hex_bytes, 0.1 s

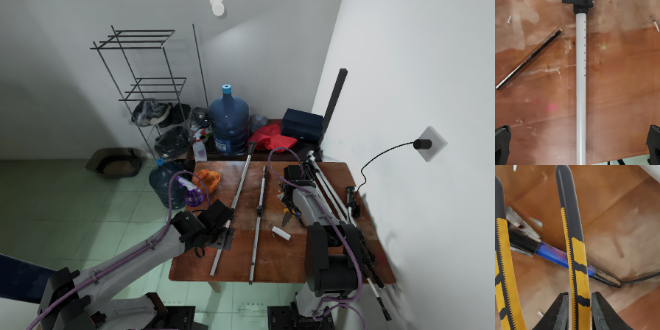R 205 728 418, 30 91 30, 79 -6 -61, 14. L -119 688 277, 6 93 35, 97 3 -23, 89. Camera 839, -1 75 66, 100 1 0

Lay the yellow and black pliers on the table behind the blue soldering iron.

8D879B88C89C7FA6FAFFF800800800800800800006
